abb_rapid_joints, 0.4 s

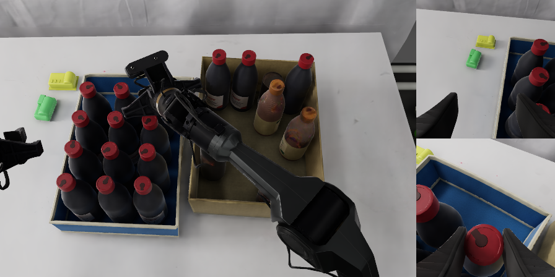R joints 46 127 -114 -20 40 30, 455 98 197, 66 33 -68, 44 -90 -1, 31. L joints 12 59 -56 -5 44 5, 295 335 302, 76 10 -65, 12 -99 0, 54. Camera -3 0 865, 46 -2 -89, -2 -100 1
T_ROB_R: MoveAbsJ [46.3,126.5,-114.4,-19.8,40.3,30.0], vmax, fine, tool0;
T_ROB_R: g_MoveTo 30.9;
T_ROB_L: MoveAbsJ [11.8,58.8,-56.2,-4.9,44.4,4.9], vmax, fine, tool0;
T_ROB_L: g_MoveTo 53.7;

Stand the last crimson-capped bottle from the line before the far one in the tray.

T_ROB_R: MoveAbsJ [46.3,126.8,-114.9,-19.4,41.5,29.4], vmax, fine, tool0;
T_ROB_R: g_MoveTo 54.4;
T_ROB_L: g_MoveTo 54.5;
